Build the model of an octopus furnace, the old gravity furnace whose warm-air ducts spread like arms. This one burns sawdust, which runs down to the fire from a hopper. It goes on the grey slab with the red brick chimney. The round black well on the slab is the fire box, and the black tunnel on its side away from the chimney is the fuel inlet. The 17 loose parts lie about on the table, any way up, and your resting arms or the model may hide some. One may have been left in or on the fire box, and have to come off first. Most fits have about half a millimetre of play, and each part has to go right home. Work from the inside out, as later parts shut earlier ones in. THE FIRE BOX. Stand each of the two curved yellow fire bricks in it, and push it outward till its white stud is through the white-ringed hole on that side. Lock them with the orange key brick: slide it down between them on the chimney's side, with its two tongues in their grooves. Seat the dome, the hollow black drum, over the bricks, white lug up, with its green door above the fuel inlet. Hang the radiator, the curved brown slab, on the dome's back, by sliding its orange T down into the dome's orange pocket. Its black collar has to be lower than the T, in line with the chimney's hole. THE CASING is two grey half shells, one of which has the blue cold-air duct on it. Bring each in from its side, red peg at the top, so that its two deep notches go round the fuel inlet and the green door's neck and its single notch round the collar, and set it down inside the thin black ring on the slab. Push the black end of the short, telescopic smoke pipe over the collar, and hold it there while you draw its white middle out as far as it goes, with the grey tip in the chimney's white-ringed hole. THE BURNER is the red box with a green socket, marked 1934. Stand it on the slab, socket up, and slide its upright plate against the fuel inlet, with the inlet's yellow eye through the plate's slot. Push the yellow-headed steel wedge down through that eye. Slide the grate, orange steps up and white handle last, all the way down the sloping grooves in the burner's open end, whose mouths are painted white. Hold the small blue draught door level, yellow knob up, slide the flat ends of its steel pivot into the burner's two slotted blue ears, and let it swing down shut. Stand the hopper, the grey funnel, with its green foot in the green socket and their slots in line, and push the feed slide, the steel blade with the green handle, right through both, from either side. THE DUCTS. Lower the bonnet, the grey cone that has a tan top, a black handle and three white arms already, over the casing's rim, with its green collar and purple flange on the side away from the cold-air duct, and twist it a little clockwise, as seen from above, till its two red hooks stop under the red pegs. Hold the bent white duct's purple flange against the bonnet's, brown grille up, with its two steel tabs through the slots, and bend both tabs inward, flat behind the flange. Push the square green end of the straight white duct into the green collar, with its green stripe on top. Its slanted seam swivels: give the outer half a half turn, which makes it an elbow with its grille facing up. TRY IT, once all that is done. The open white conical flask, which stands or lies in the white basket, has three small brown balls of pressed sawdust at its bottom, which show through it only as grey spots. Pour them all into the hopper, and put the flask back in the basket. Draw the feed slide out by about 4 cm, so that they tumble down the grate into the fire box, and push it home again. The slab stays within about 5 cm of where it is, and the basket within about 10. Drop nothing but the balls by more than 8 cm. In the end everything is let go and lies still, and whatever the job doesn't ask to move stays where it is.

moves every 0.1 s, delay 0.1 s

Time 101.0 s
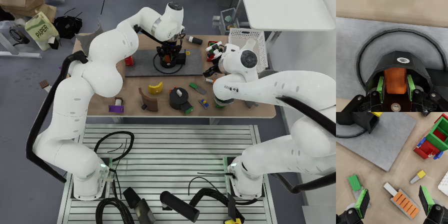C564 R559723425481584552580483557082e605615299 L500741454490600498598510518038e433654363

L500503500
L501503500
L501503501499500499500
L501503501
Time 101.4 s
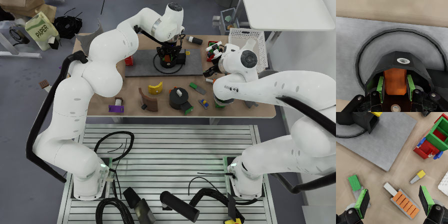C564 R559723425481584552580483557082e605615299 L500742454491600499598510518038e433654363

L501504501
L501504500
L501504500
L500500500
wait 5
L501501500501500500462
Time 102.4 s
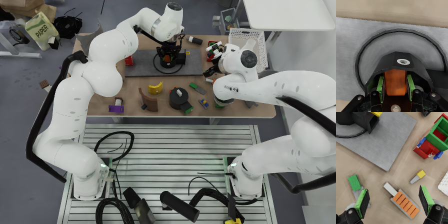C564 R559723425481584552580483557082e605615299 L500742454491600498598509518038e433654363

L501501500501500500462
L500501500501500500465
L499501500500500500465
L499501500500500500465
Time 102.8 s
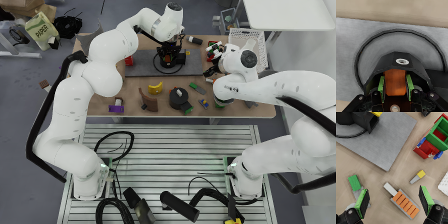C564 R559723425481584552580483557082e605615299 L500742454492600498598508518035e433654363

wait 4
L500499500500500499490
L501497500
L502494500501500496490
L504491500501500495490
L503490499501500495490
L503492499500500496490
